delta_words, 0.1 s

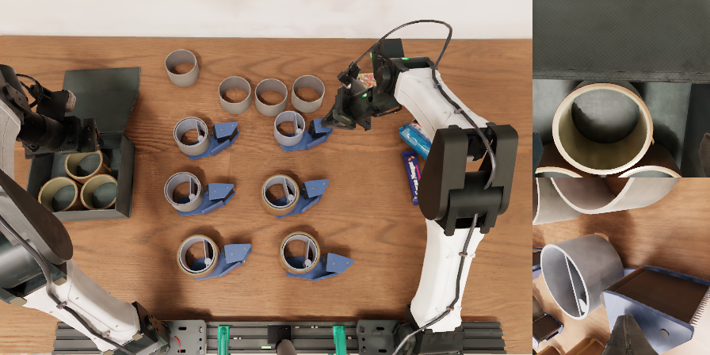R 147 712 390, -64 77 5, 77 64 -7, 0. L -401 675 311, 3 97 23, 99 -6 10, 93. Camera 777, 1 94 33, 100 -1 0

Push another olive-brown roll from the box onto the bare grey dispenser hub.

R right 1 down 14 near 5 tipnear 2 tipright 2 open 1 L left 13 down 6 near 9 tipaway 1 tipleft 3 open 1
